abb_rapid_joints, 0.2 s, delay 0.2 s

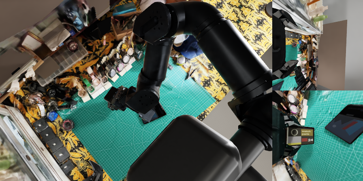R joints 91 -166 -32 -114 42 30 44, 354 -47 87, 42 10 -90, -21 98 1, 68. L joints 72 13 7 -150 10 3 -2, 248 224 276, 94 -17 -28, -17 -98 1, 107. Camera 176 6 1048, 14 -14 -98, -72 -70 0
T_ROB_R: MoveAbsJ [91.1,-165.9,-32.2,-114.2,42.1,29.6,44.4], vmax, fine, tool0;
T_ROB_R: g_MoveTo 68.0;
T_ROB_L: MoveAbsJ [72.0,12.6,6.6,-149.7,9.8,3.3,-2.5], vmax, fine, tool0;
T_ROB_L: g_MoveTo 106.6;

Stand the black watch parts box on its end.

T_ROB_R: MoveAbsJ [102.3,-168.3,-25.0,-113.2,66.9,54.0,62.4], vmax, fine, tool0;
T_ROB_R: g_MoveTo 27.4;
